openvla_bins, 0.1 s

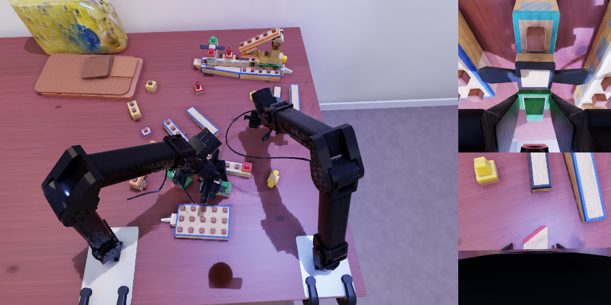R 144 -102 985, 13 -2 99, 97 20 -12, 60. L -15 101 848, 49 50 71, 20 -86 47, 31. Camera 851, 0 -47 -88

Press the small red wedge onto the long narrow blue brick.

128 128 128 127 128 128 54 127 130 131 128 126 129 0
